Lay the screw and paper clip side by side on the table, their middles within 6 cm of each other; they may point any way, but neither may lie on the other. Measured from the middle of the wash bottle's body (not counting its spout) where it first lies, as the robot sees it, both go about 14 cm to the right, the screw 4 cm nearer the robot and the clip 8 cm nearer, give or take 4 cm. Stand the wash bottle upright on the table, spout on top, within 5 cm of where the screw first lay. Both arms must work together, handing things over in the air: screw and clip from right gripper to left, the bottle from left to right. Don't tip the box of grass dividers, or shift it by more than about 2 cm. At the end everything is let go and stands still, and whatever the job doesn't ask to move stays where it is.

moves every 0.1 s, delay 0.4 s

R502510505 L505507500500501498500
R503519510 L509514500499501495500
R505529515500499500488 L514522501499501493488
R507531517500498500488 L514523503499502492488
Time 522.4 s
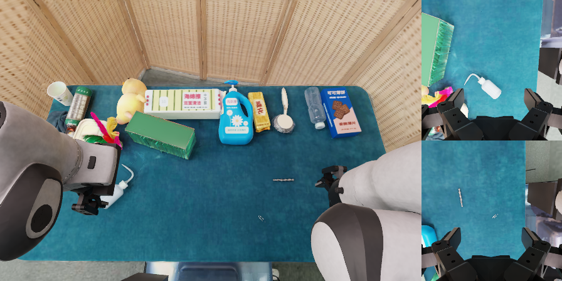C567 R567642269500600501492501400085e558557151 L441640281502600502497502400085e433557160

R507529516500498500491 L515522502499502493492
R507530516500499499491 L514522501499502493492
R506530516500499499491 L515522502499502492492
R506530516500499500494 L515522502499502492495
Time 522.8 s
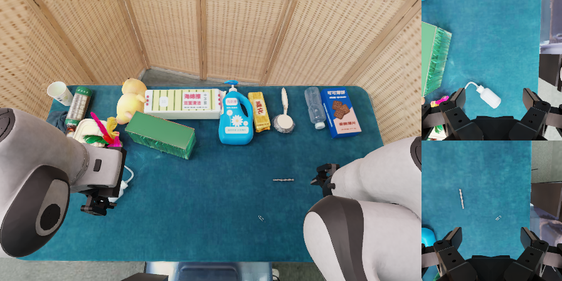C567 R568650273499600501493501400078e559554158 L445646281509600500496501400077e432556163

R506530516500499500492 L514522502499502492493
R507529517500499500492 L516522502500501492493
R506529516500498500493 L515522502500501492495
R506529517500498500492 L515523501499502493492
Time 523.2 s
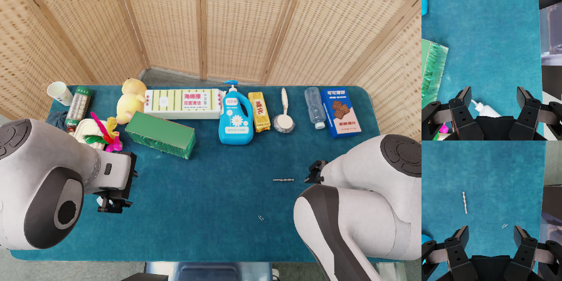C567 R570663280500600501495501400064e560551171 L451655281519598498492500400065e430554168

R506530517500499500492 L515523502499502493492
R505530517500499500494 L514522503499501493492
R505530517500499500492 L514522502499501492492
R505529517500499500492 L515522502499502492492
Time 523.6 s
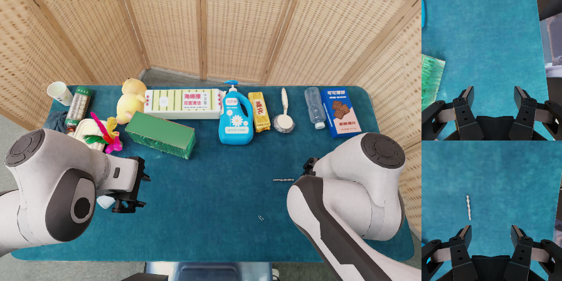C567 R573676286500600500497500400055e562549187 L457665281530595496490499401057e428552176

R505529517500499500494 L514522502499502493495
R506530516500499500493 L515522502499502493493
R505528515501499500493 L513520503500501492493
R504524513501499500495 L511518503500501494500
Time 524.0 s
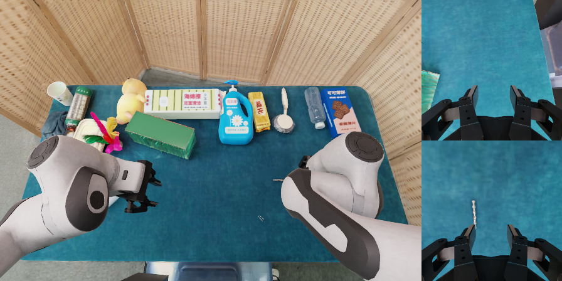C567 R575688292501600500499500400042e563551203 L463674281540592493487498401044e428550187

R503516509 L507512503500501496500
R503512507 L507508503500500497496
R502511507 L506508502500500497500
R502513506500499500500 L506509500499501497500
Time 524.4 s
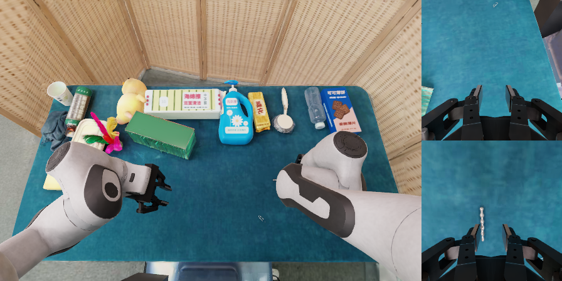C567 R577700298501600500500500400032e564555217 L469683281549587491484499401034e430549198

R501511505 L505507502
R501507504 L503505502500500498500
R501506504 L503505501
R500507503 L502505501500500498500
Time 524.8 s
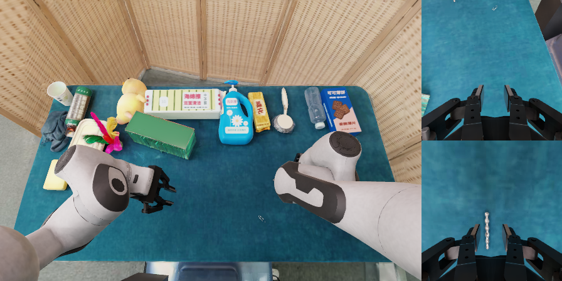C567 R578705301501600500501500400032e565558223 L472686281552585490483499401030e432549204

R500508502 L503505501
R500508501 L503505502500500498500
R500504501 L502503501
R500502501 L500502501
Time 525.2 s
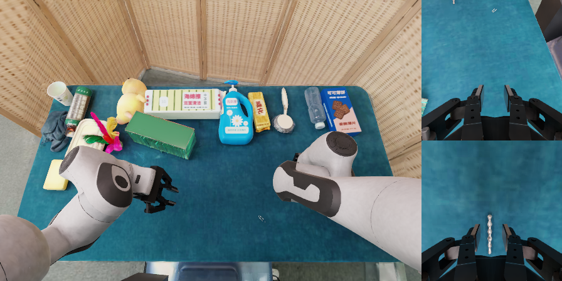C567 R578708302501600500502500400032e565560227 L473689282554583489482499402030e434550208

L500500501
hold
hold
R500503501500500501488
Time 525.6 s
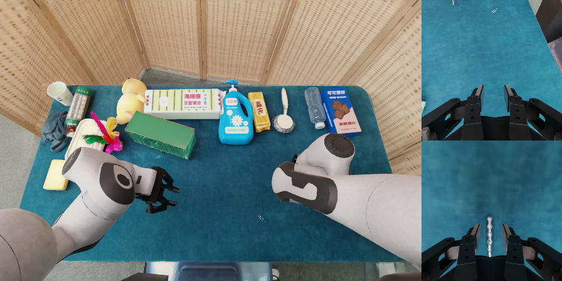C567 R578711302501600500502500400032e565561229 L474691282556582489482499402030e436550210

R499506501500500501488
R499508501500500500491
R499507502
R499506502
R499505502
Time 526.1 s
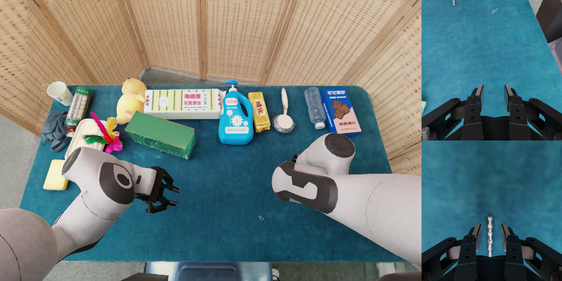C567 R578711302500600500502500400025e566561230 L474690282556582489482499402030e436550210

R499505501
R499504501
R500504501
R500504501
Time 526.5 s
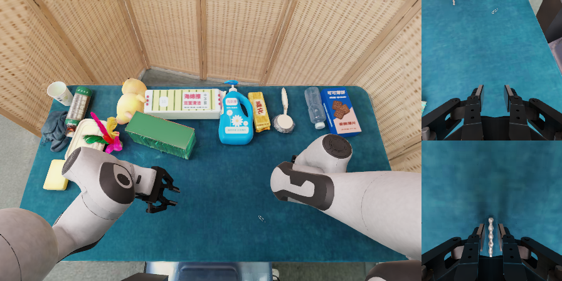C567 R578714303500600500502500400020e566563232 L474691282556582489482499402030e436550210

R500504501
R500503501
R500503500
R500503500
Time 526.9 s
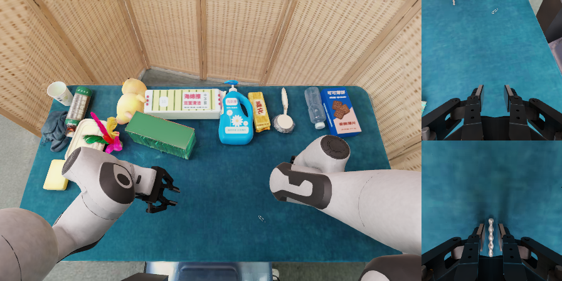C567 R578716303501600500502500400020e566564233 L474691282556582489482499402030e436550210

R500504501
R500504501
R500504501
R500500500
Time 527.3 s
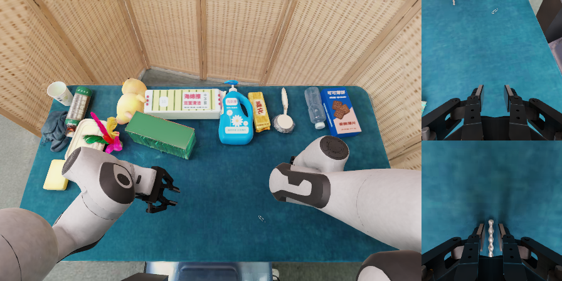C567 R578717303501600500502500400020e566564234 L474691282556582489482499402030e436550210

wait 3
R500501500500500500480
R500501500500500500480
R500501502500500500483
R500502501500500500492
R500501500500500500493
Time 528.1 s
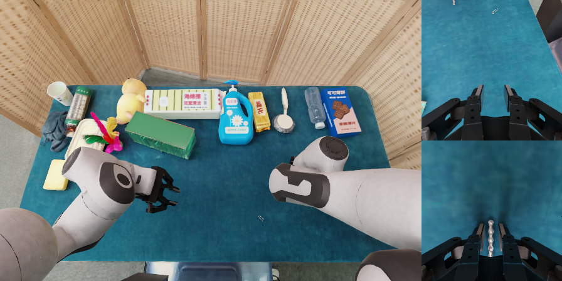C567 R578717302501600500502500400018e566564234 L474691282556582489482499402030e436550210

R500501500500500500493
R500501500
R500501500
R500501500
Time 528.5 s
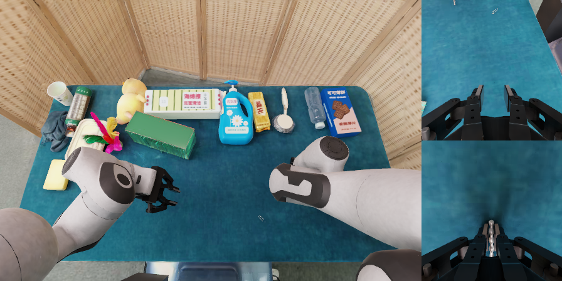C567 R578717303501600500502500400007e566564233 L474691282556582489482499402030e436550210

R500501500
R500501500
R495493499
R490484498500501501493
R478481494
R470485491500502501493
R466492490500503501493
R467493491
R468492491500502501493
R466493490500502502493
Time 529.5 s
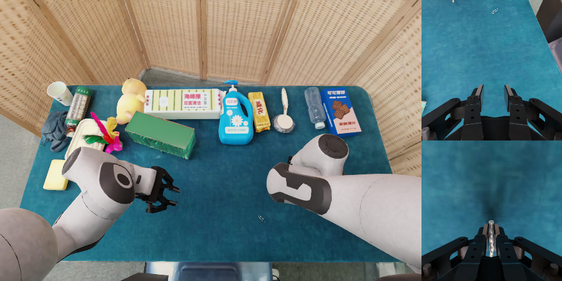C567 R572711301499600500500500400007e564561229 L474691282556582489482499402030e436550210

R478496493
R480496494500502501493
R474495493
R463493490500502501493
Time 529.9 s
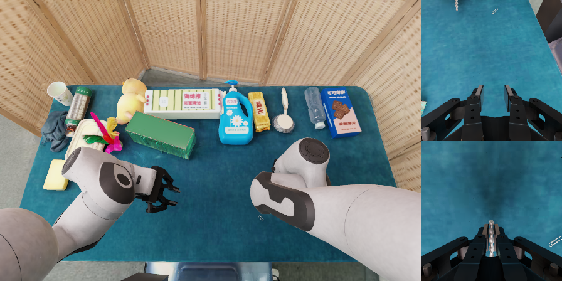C567 R557708297498600501497501400007e560558224 L474691282556582489482499402030e436550210

R476495493
R482496494500501501493
R475495493500502501493
R462493490
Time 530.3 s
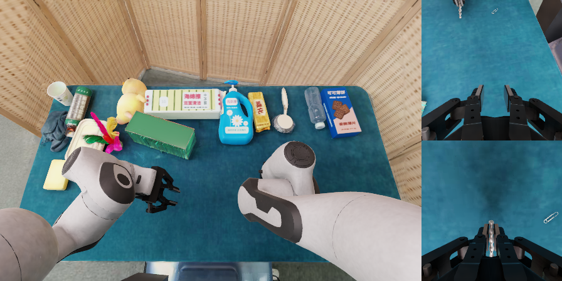C567 R546707295496600501495501400007e557557221 L474691282556582489482499402030e436550210

R475495492500501501493
R481496494500502501493
R477495493500502501493
R463493490500502501493
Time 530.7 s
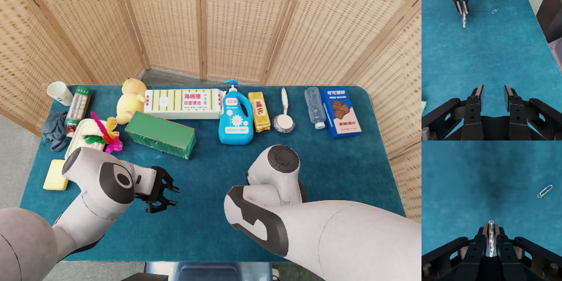C567 R535705292495600501492501400007e554556218 L474691282556582489482499402030e436550210

R476495492
R481496494500502501493
R476495494
R463492491500502502493
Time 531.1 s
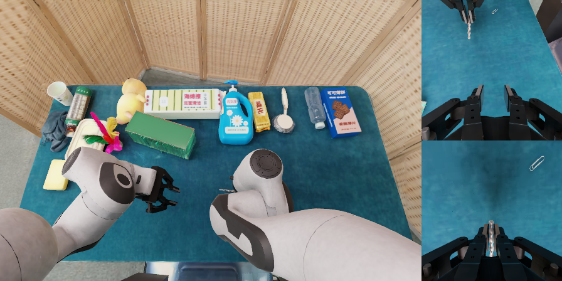C567 R524703289493600501490501400007e552555216 L474691282556582489482499402030e436550210

R475495493
R481496495
R476496494500502500493
R468494492
